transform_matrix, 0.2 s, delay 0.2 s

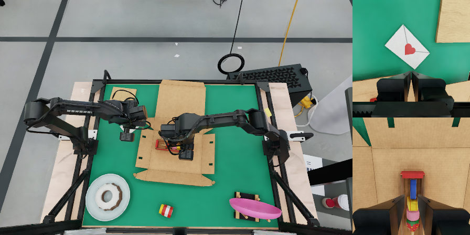R -6 -37 79, -1 -6 -100, -100 9 0, 18. L 95 229 89, 28 -7 -96, 96 -8 28, 0. Camera -284 9 1012, 40 1 -91, 1 -100 -1
right matrix: -0.093 -0.996 -0.005 -0.006 -0.994 0.093 -0.058 -0.037 0.058 0.000 -0.998 0.079; gripper: 0.018
left matrix: 0.092 0.956 0.278 0.095 0.995 -0.076 -0.068 0.229 -0.044 0.283 -0.958 0.089; gripper: 0.000

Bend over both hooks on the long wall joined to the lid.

right matrix: -0.092 -0.996 -0.006 0.000 -0.994 0.092 -0.056 -0.048 0.056 0.001 -0.998 0.080
left matrix: 0.085 0.935 0.345 0.117 0.996 -0.075 -0.040 0.220 -0.011 0.347 -0.938 0.076
